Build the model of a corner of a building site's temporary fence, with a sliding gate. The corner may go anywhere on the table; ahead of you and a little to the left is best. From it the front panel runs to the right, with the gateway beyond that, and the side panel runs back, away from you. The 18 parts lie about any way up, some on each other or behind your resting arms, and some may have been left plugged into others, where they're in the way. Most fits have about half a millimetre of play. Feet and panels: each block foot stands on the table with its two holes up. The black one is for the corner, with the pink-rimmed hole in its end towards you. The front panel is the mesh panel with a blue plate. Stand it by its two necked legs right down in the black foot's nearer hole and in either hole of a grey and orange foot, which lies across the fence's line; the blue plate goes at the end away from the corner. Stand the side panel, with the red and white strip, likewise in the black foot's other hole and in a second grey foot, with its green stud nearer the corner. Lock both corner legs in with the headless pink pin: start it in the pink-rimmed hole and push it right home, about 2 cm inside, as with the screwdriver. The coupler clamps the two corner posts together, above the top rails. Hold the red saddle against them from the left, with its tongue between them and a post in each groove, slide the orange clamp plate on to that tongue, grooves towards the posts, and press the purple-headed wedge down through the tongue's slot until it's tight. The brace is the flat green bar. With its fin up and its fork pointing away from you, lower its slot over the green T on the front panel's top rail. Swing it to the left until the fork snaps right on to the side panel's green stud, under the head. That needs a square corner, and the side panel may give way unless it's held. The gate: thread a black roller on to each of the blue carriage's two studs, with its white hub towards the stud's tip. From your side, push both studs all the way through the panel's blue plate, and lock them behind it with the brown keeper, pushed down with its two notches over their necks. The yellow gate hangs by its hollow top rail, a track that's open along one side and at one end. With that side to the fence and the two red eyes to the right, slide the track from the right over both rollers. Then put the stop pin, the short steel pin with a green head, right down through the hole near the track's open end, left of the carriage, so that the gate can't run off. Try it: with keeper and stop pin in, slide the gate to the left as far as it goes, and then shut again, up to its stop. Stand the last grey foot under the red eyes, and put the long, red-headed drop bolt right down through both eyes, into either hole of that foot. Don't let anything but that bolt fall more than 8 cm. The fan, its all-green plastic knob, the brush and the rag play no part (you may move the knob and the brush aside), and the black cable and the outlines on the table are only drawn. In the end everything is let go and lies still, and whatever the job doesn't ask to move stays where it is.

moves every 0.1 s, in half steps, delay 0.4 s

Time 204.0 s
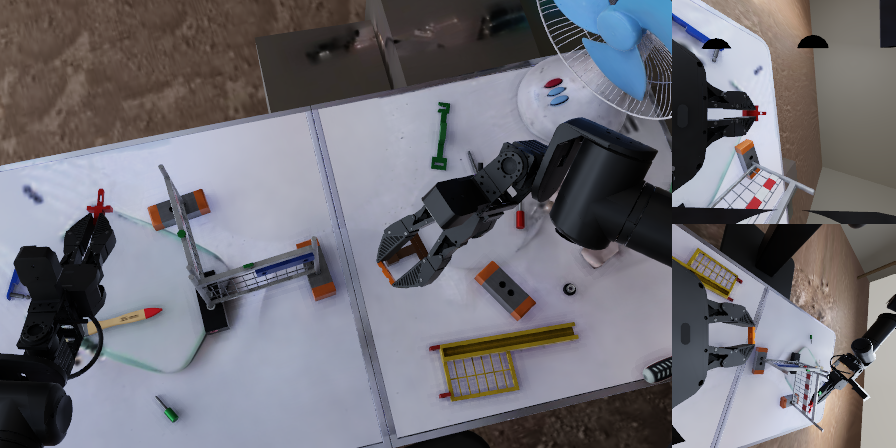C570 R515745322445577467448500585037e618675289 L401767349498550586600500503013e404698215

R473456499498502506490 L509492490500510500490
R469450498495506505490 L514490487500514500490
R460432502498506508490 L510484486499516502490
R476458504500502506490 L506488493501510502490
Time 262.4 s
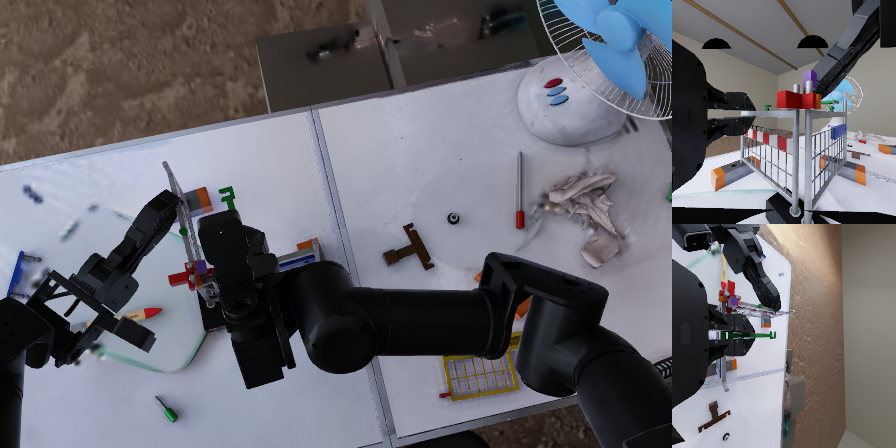C570 R462736333478571567595501530010e559701289 L437744351554499584501600500010e412697234

hold
hold
hold
hold
R502500499
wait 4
R500502500
R500504500
R500506500
R500506500
R500508500
R500508500
R500510500
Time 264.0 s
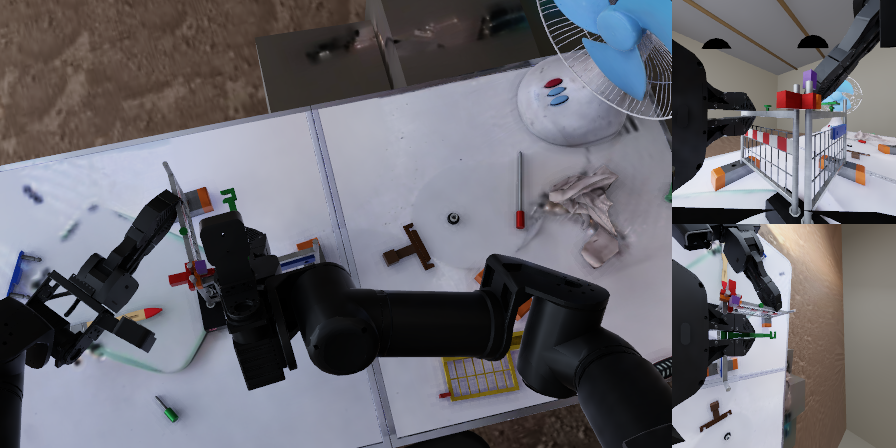C570 R463737333478571567595501530010e559702289 L437744351554499584501600500010e412697234

R500510500
R500512500e504494507
R502514501e506492510
R502510501
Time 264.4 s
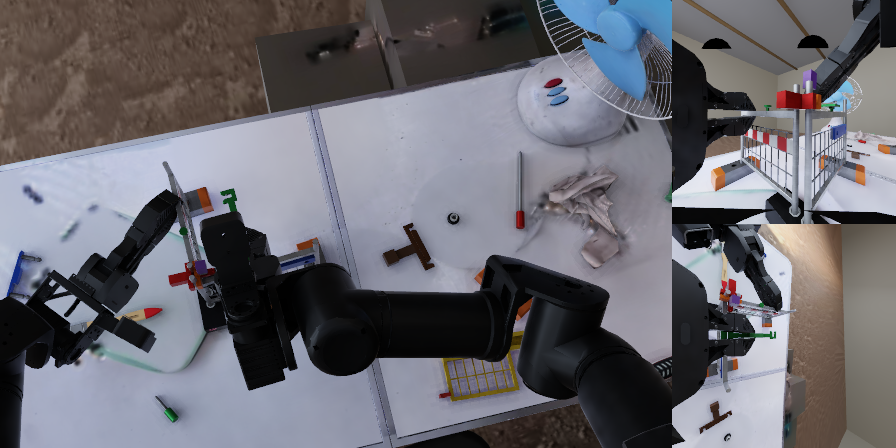C570 R463738333478571567595501530010e559702289 L438744351554499584501600500010e412697234

hold
hold
hold
R496500499501490502491
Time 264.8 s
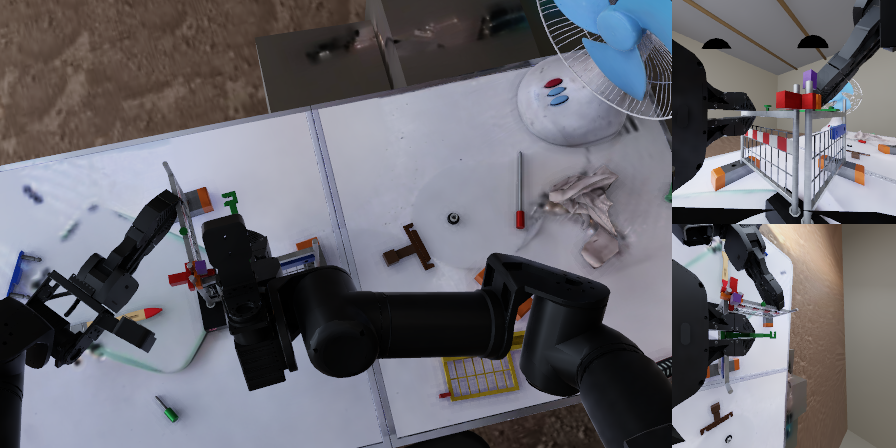C570 R463740333478571567595501530010e560701290 L438744351554499584501600500010e412697234

R491498496504480501491
R493498494504474499491
R493498494504474501491
R495498495504474501491
R495498495504474499491
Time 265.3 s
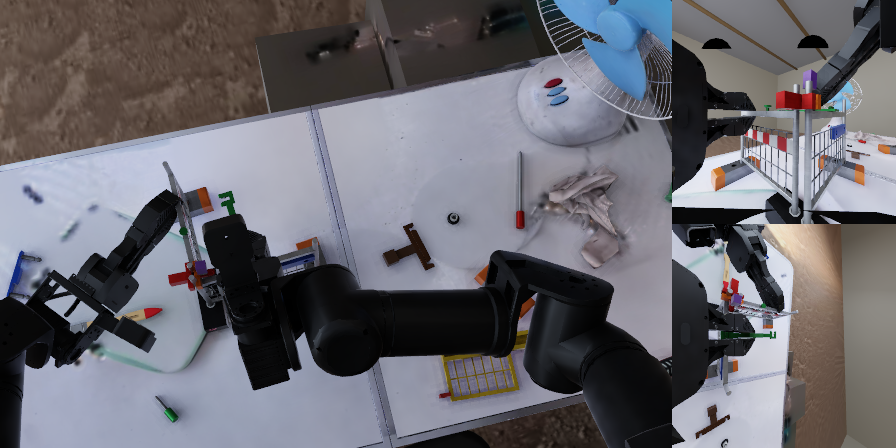C570 R462740332475570566594502534010e562700291 L438744351554499584501600500010e412697234

R495498495502474499491
R495498495500474500491
R495498495500476500491
R497498495502476499491
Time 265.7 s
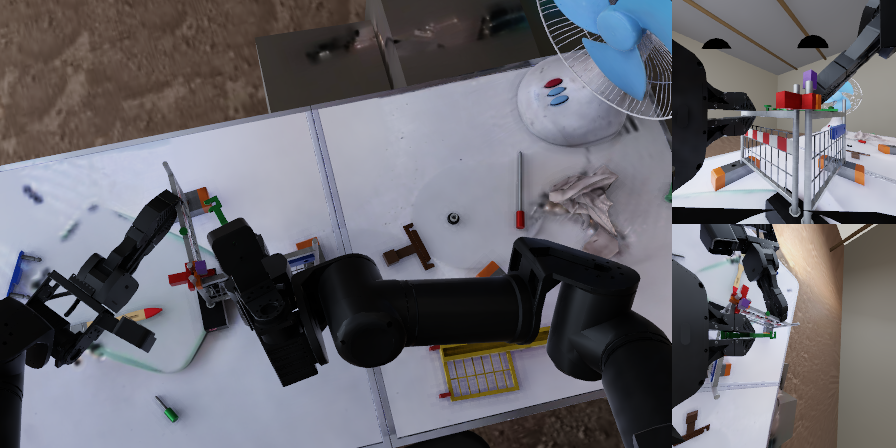C570 R460739331462569562586501551010e568698294 L438744351554499584501600500010e412697234

R497500495502478499491
R497500495502480501491e517492505
R497500495500482500491e515494504
R499500496500482500491
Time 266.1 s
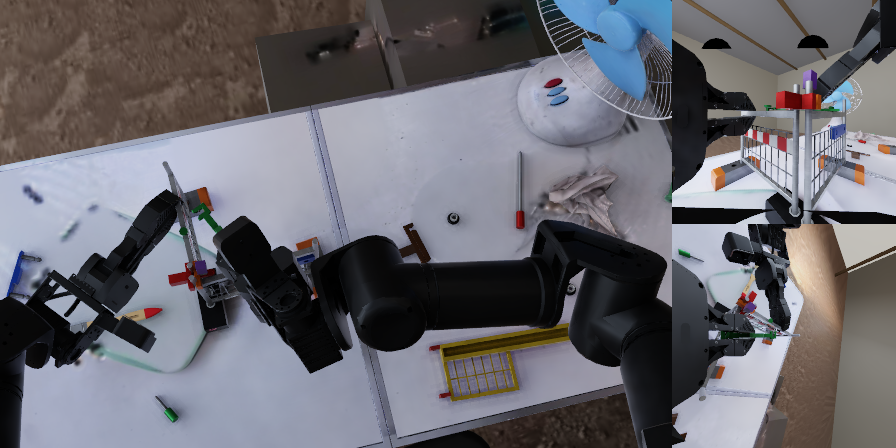C570 R459739330451568554575501566010e573694297 L438744351554499584501600500010e412697234

R501500498501488498491
R504502501499494496491
R502504499
R502504499497496497491
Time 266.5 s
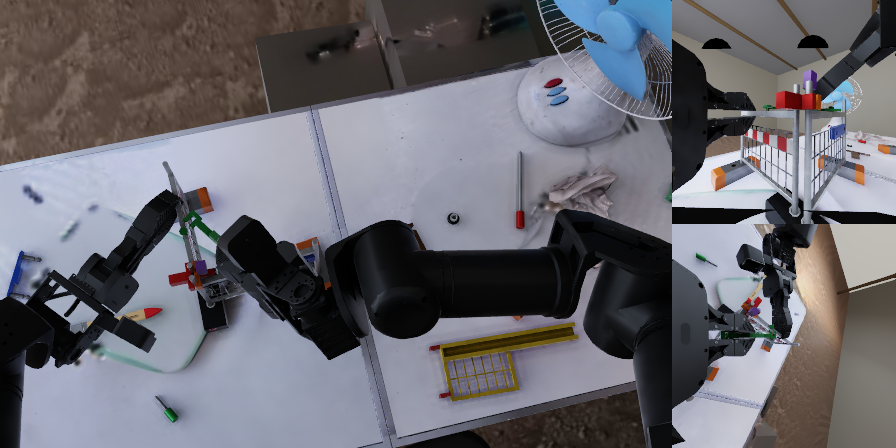C570 R457739329444568547565501576010e577692299 L438744351554499584501600500010e412697234

R502504499
R504502499
R504502499
R502502499
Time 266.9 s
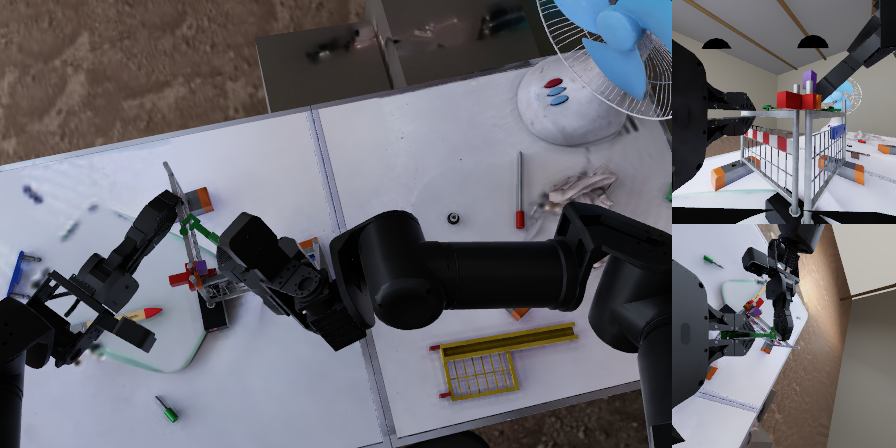C570 R458739329443569544561500579010e578690300 L438744350555499584501600500010e412697234

R502502499
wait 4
R501502498501494498491
R499500498499488496491
R497500497499482496491
R495500495501478498491
R495500495500484500491
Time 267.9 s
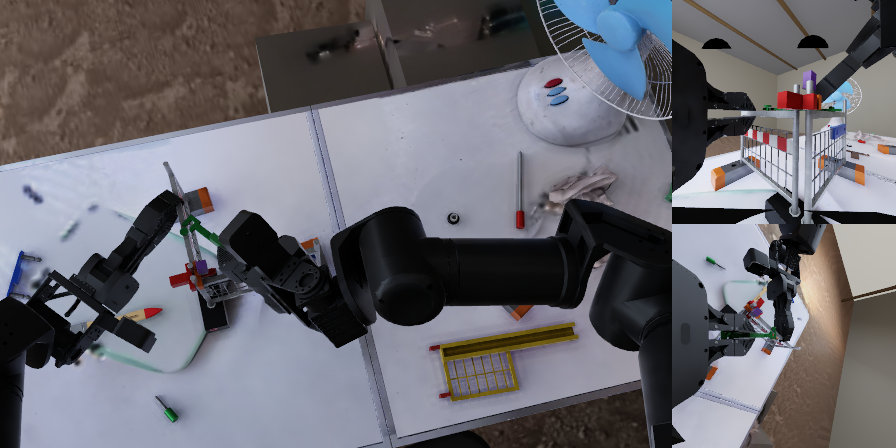C570 R458740329442570542560501580010e578689301 L438744350555499584501600500010e412697234

R496500493500492500491
R494500492
R492500490500496500491
R492500490
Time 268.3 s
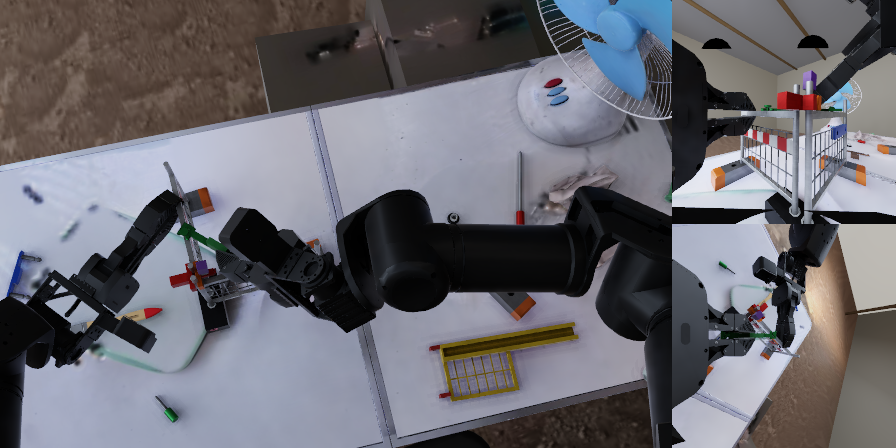C570 R457740327439571535550500587010e579686302 L438744350555499584501600500010e412697234

R494500490
R495500495
R498500499
R499500502
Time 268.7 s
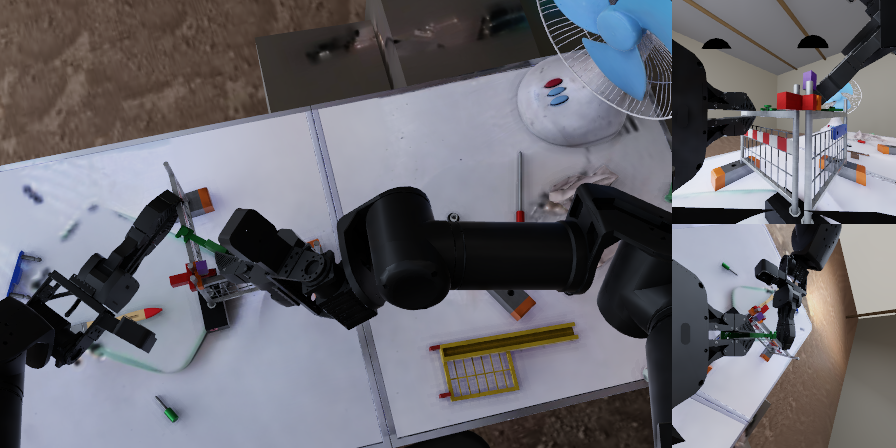C570 R457740327438571534548500588010e579685303 L438744350555499584501600500010e412697234

hold
hold
hold
hold
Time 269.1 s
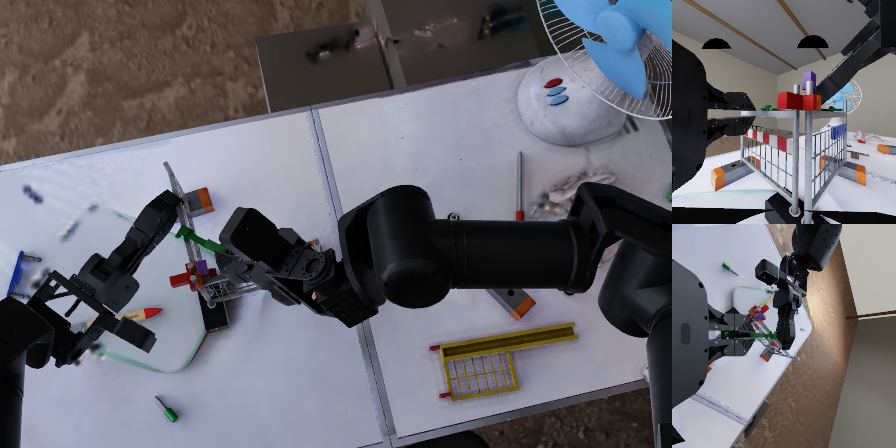C570 R457740327438571533547500588010e580685303 L438744350555499584501600500010e412697234

R498500499500498500514
R498500499500498500509
R500498500500500500507
hold
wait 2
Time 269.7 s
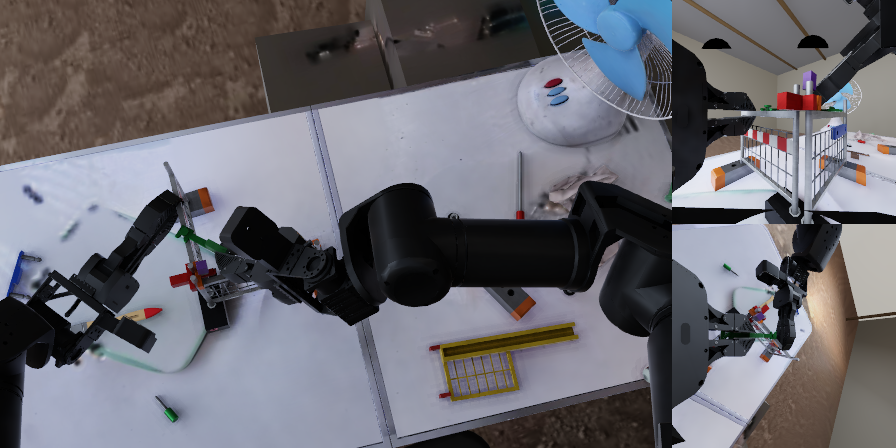C570 R457740327438571532546500589014e580685303 L438744350555499584501600500010e412697234

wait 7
R517480492 L500500500500500500514
R534460482 L500500500500500500510
R552456491 L500500500500500500508
R563464498502502501500 L498494501
R550478505 L499494502
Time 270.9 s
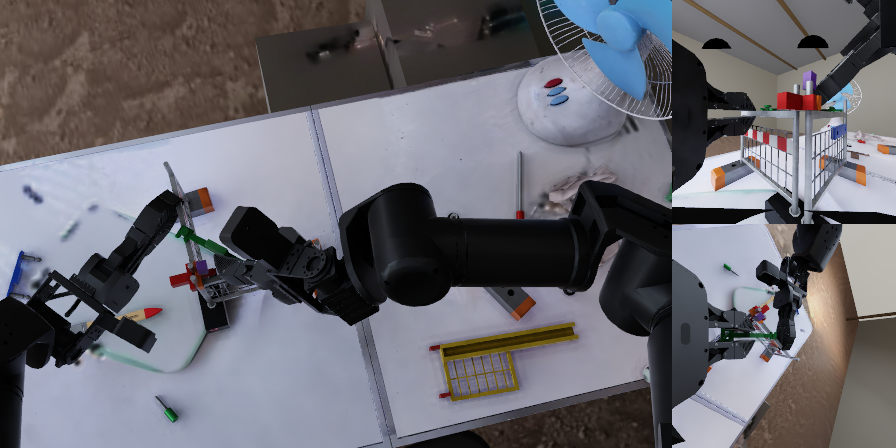C570 R458739327438572532546500589018e581684303 L438744350555499584501600500010e412697234

R550484505499502502500 L487494486
R562486508499504502500e559494479 L477496469
R573488515e567490474 L469494461
R572494511500504500500 L465498468495494495511
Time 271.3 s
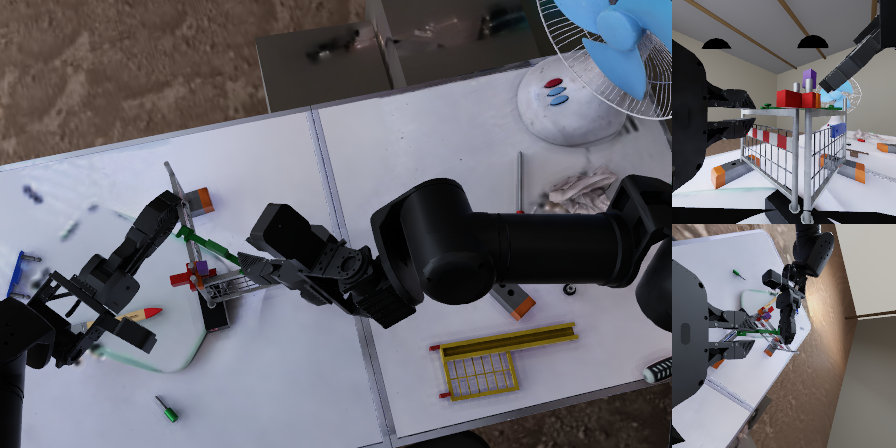C570 R468731326438571533547500588018e590681303 L438745350555500584501600500018e411697234

R575496514 L461498477490486489511
R574498511500504500500 L461494482491484487508
R573504513502506501500 L466496487491486487500
R574510511 L470494496492486490500
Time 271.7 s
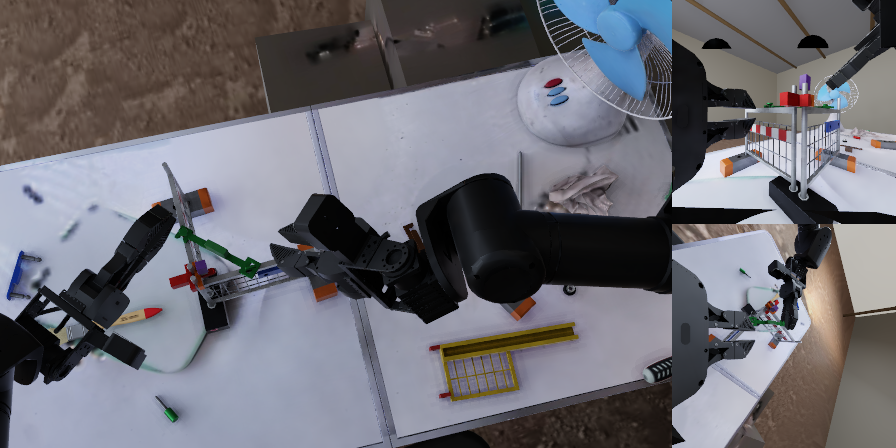C570 R480728328438570535549500587018e602678299 L434746344554501584501600498020e408698228

R574514511500504500500 L472492503492486490500
R575516514500506500500e557470455 L469494500491486487500
R576520512e554468454 L467496500489484487500
R576520510498506499500 L463496499489482487500
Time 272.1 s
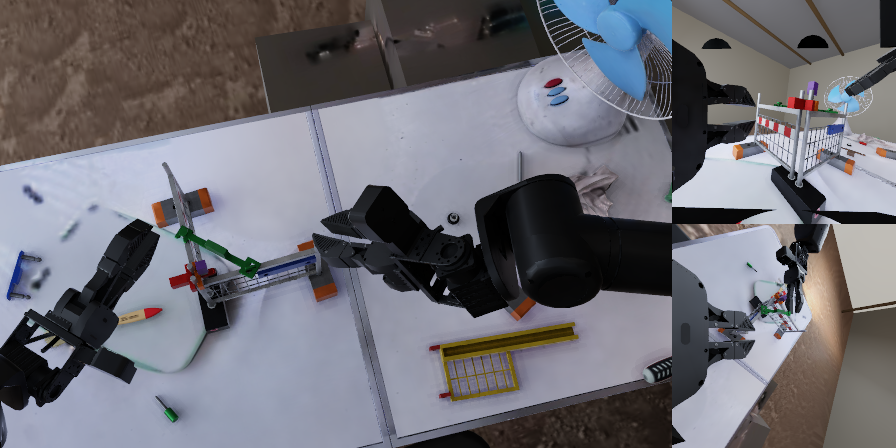C570 R494727331438569537551499586018e615672293 L427748340546506588509599489028e406699220

R548514506 L459498497486480484500
R517510498 L452502495482476481500
R499504496 L450502495480474480500
R499502496 L452504494478474480500
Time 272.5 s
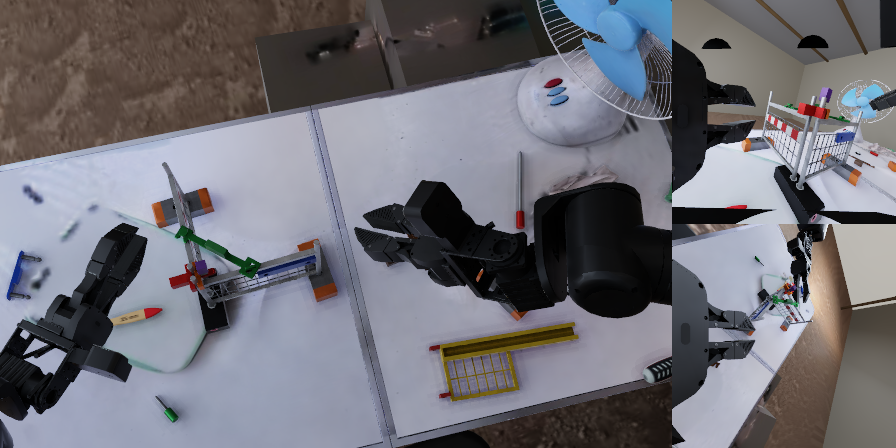C570 R508729334439569539554500584018e626665285 L422750339538511592518596481028e405700214

R499502496 L452502494480474480500
R499504498 L452502494480474480500
L452502495480476480500e504504470
L452500495480476482500e504504476
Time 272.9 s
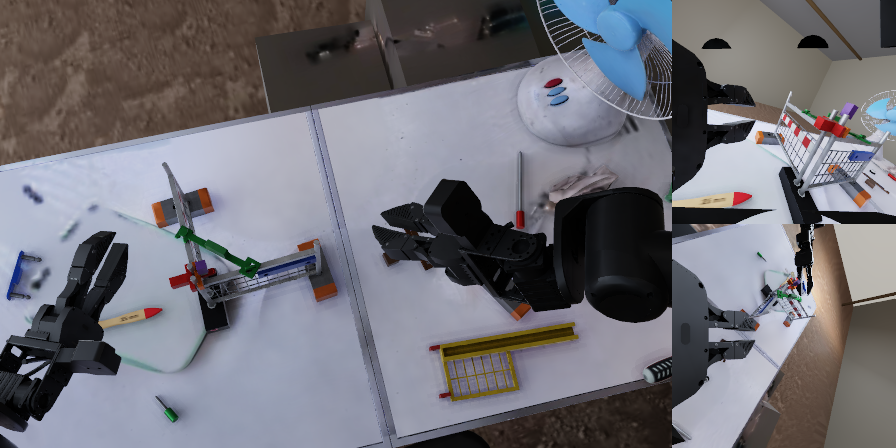C570 R512730334440569540555499583018e629662283 L413754337524522594535589470028e404701206

L449498497480472480500
L451498497480474480500
L451498497480474480500
L449498499482474483500
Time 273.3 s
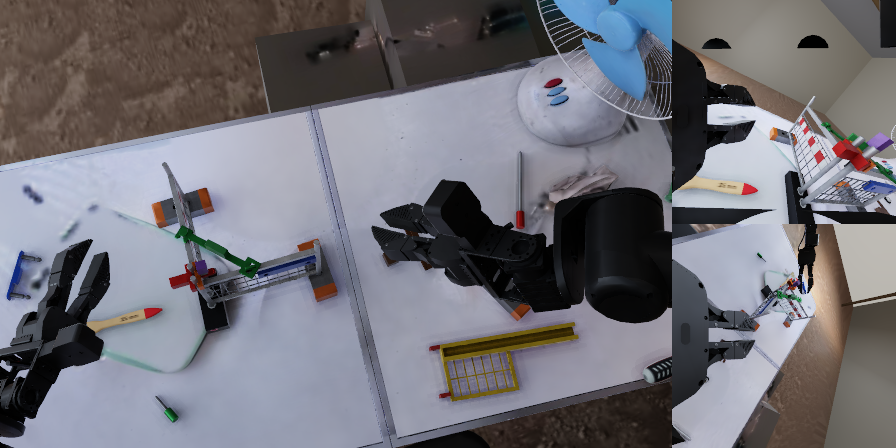C570 R512730334440569540555500583018e629662283 L403758335512537592552577463028e404701200

L451498499482476483500
L451498499480474480500
L458490503485478486500
L469488506490484489500
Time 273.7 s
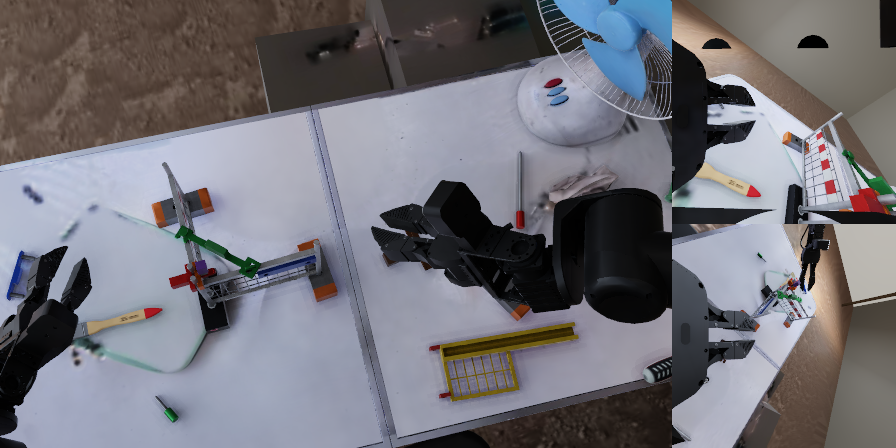C570 R512730334440569540555500583018e629662283 L394762332501551586569562462028e404701197

L473490507492486490500
L471492507492486490500
L460496502487480486500
L451502499482474483500
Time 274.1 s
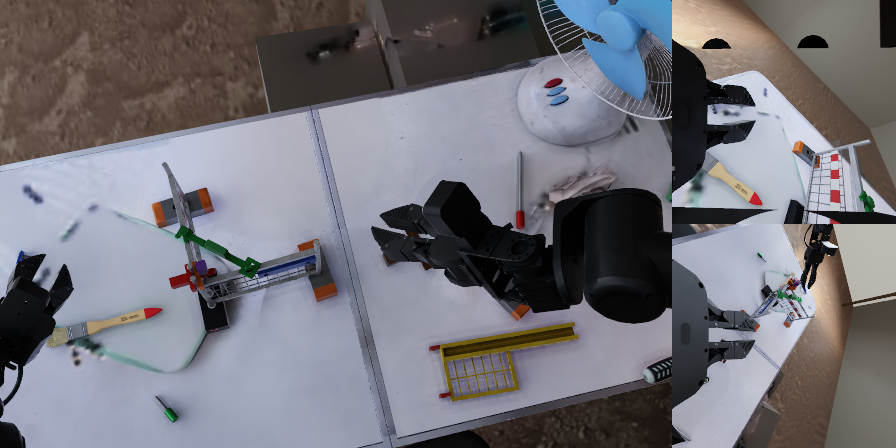C570 R512730334440569540555500583018e629662283 L386765330495564577581548465028e403700199

L465492507490484489500
L469490508492486490500
L469500500489484489500
L466496503489482489500
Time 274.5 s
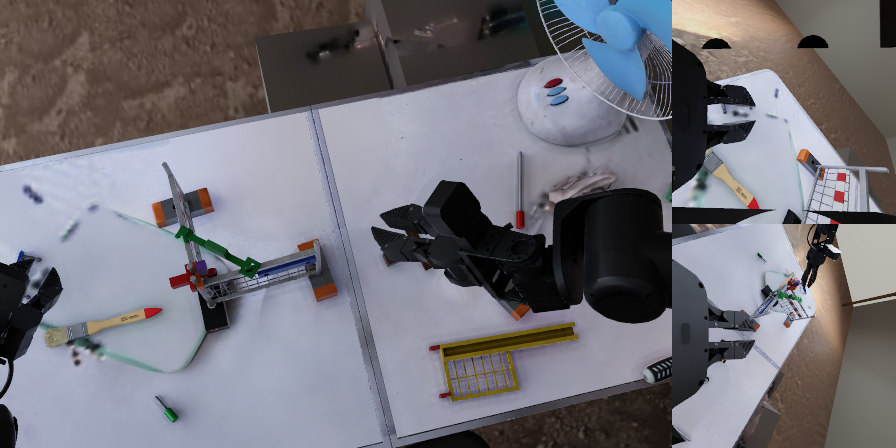C570 R512730334440569540555500583018e629662283 L381767328493573568588536470028e403700203

L480492507494490492500
L483492508497492495500
L482496504495490495500
L482496504496490493500
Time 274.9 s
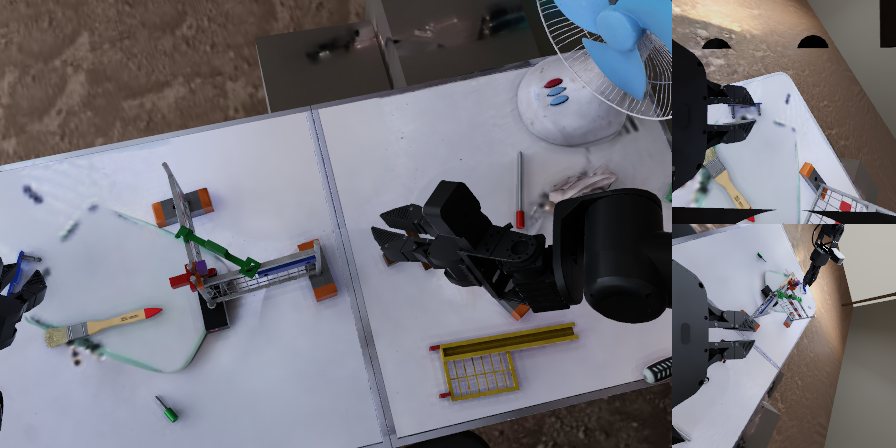C570 R512730334440569540555500583018e629662283 L375769327492579560594527477028e403699209

L484492506497492495500
L484494504497494495500
L488494507497494495500
L484494506497492495500
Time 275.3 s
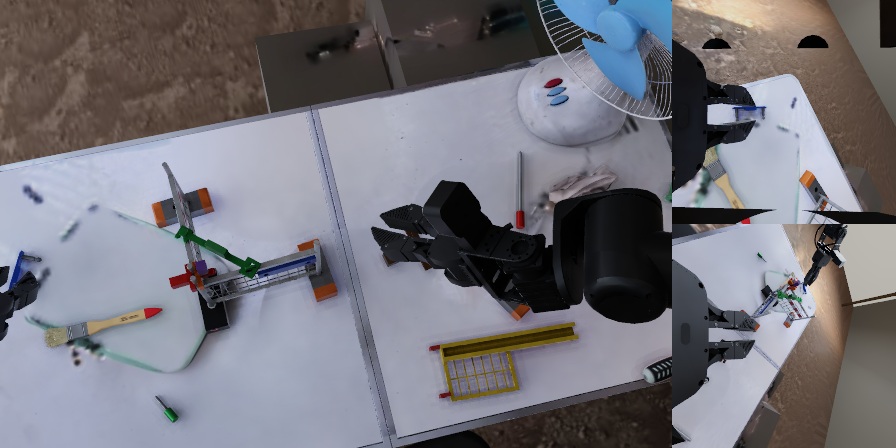C570 R512730334440569540555500583018e629662283 L372770327492583555596521482028e403698213

L488492507497494495500
L492490506
L496490507
L498492508
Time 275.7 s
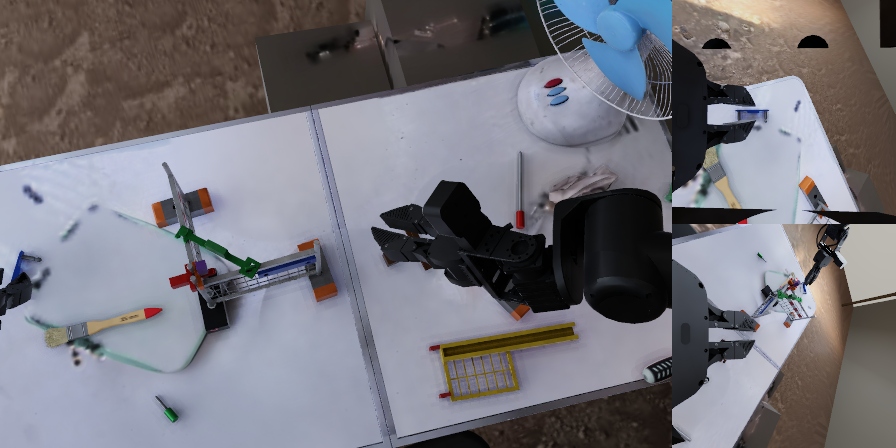C570 R512730334440569540555500583018e629662283 L369771326493585552597517485028e403697216

L498490508
L498490508
L496490507
L496490507
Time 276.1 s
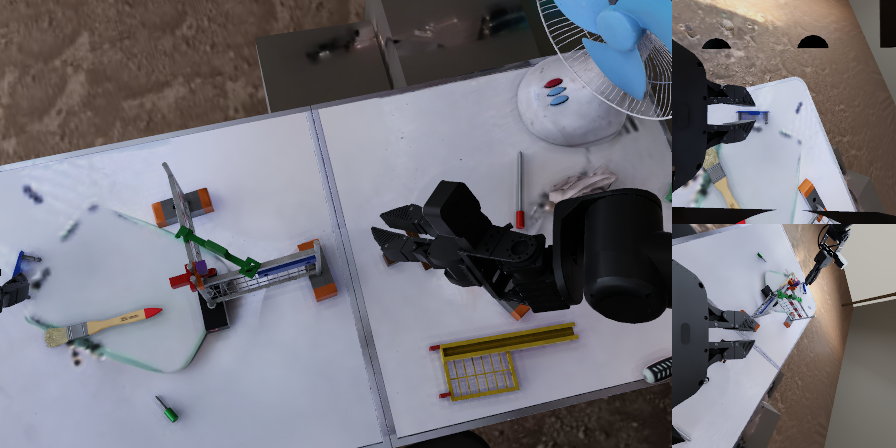C570 R512730334440569540555500583018e629662283 L368771326494586550598516486028e403696218

L496490507
L496490507
L496490507
L497492505
L497494503
L499496502
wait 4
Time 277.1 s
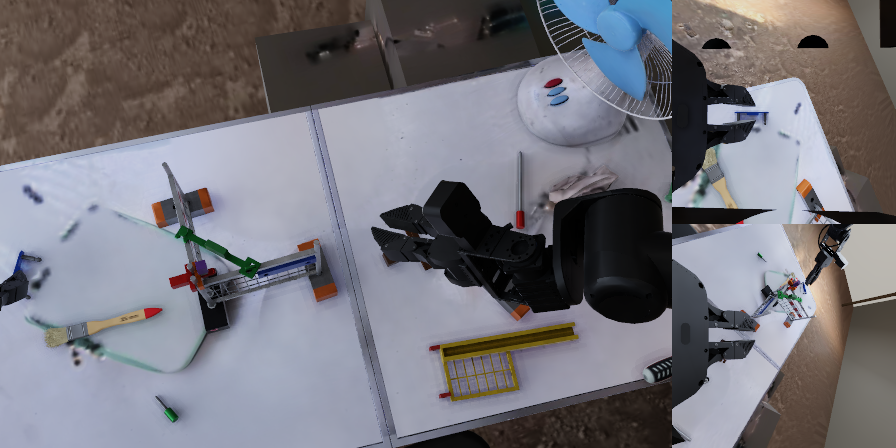C570 R512730334440569540555500583018e629662283 L368770327493586551598516486028e403696219

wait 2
L498512508
L498524514
L502528515
L501518511
L499514510
L500514508
L502514507
L500510506
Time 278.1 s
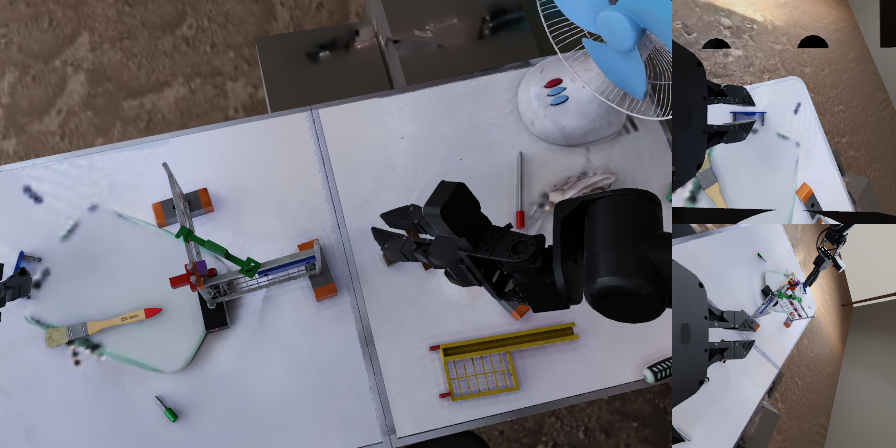C570 R512730334440569540555500583018e629662283 L368773329493586551598516487028e404697222

L500510506
L500510506
L502512507
L502508507
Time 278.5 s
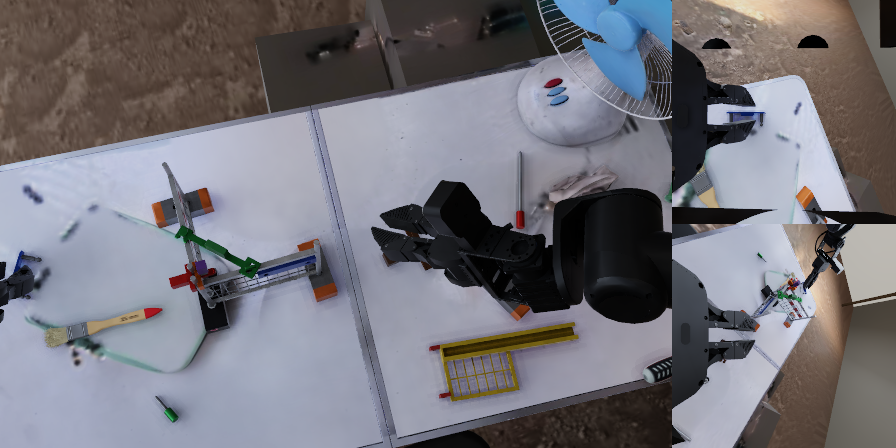C570 R512730334440569540555500583018e629662283 L368775331493586551598516487028e405697224

L501506502499500502472
L499502502499500502472
L504502501500500500480
L504504499500500500492
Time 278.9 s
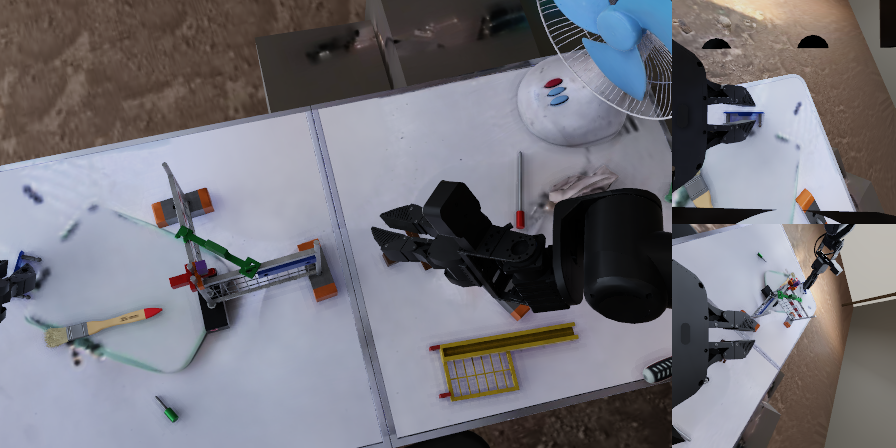C570 R512730334440569540555500583018e629662283 L368777332493586551598516487028e406697226

L504504499500500500492
L504504499500500500492
L504504499
L504504499
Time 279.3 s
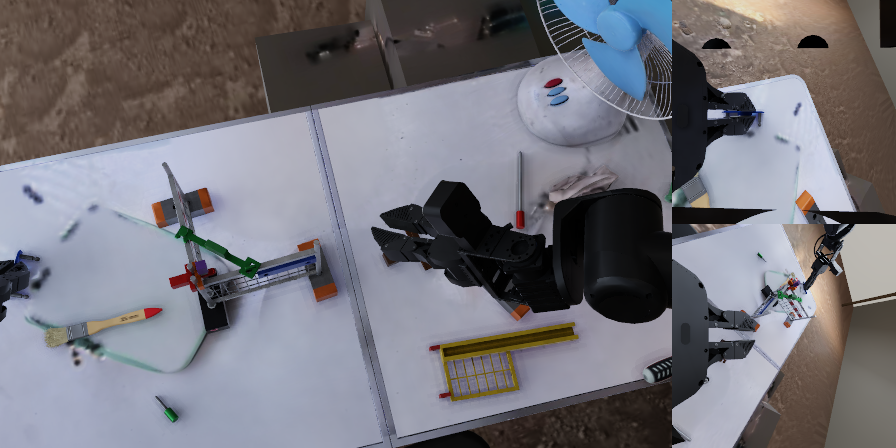C570 R512730334440569540555500583018e629662283 L367777332492586551598517487009e406697226

L504504499
L504504499
L504504499
L502504499
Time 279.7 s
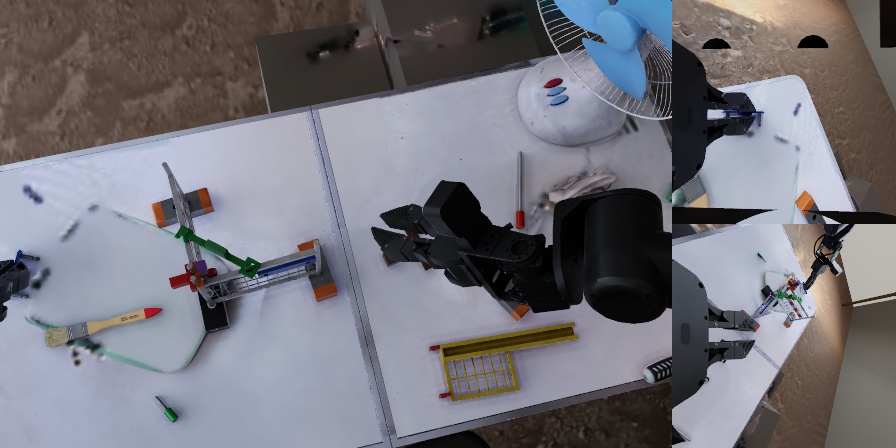C570 R512730334440569540555500583018e629663283 L367777332492585552598517487009e406697226

L502504499
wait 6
R472492495507494504540 L502484499
R443486489517490507540 L502466499499502498492
R430488482516490508540 L498454501
R431488478514490508540 L515444504505504495492
R432486482514490508528 L541438503509506488492
R430486482516488508517 L548438500510508484492
R457492489509494504506 L525460500506504491492
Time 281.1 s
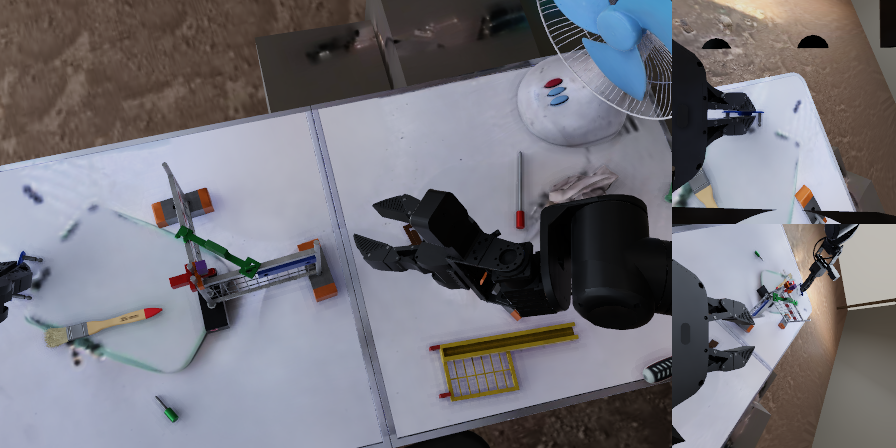C570 R505729334436564543552494585051e626666284 L369775331494586550598515486009e406697225

R461494490507494504500e477536500 L527462501506504493492
R449490491513492506500e471542501 L544454499507506487492
R436488485514492508500 L552442499510510484492
R457494489511494505500 L529458499507506489492
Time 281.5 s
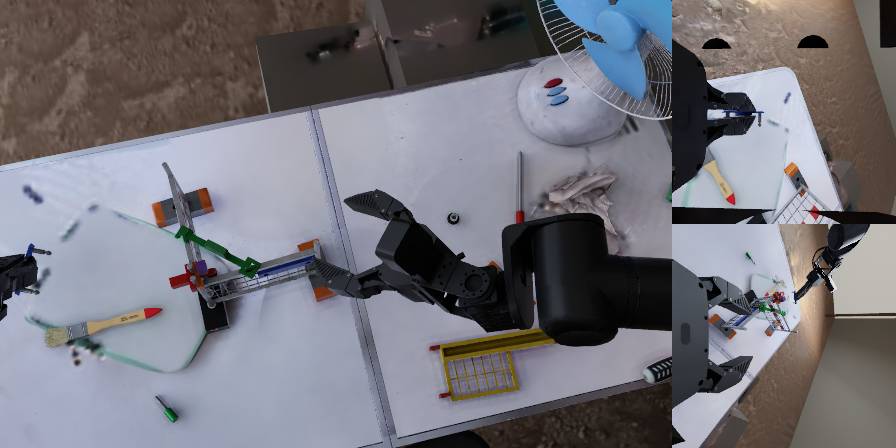C570 R492726331430556545546488588084e620675287 L377765331503584554598507483009e403696219

R457492491511494505500 L529458499507506489492
R448488492515492506500 L544450499508506486492
R435486487514490508500 L550442499510508486492
R457490491509494504500 L533458499506506491492
